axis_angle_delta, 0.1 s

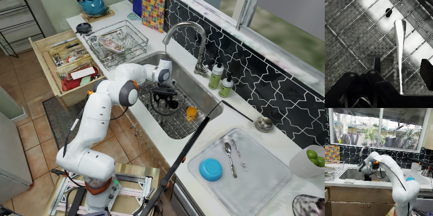R 584 -233 89, -42 0 -91, 1 100 0, 55. Camera -243 -364 1238, 58 9 -81, 16 -99 0

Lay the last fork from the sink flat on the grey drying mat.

position: 1.0 0.1 -2.0; rotation: 0.16 -0.83 -0.53 1.7; gripper: 5.5
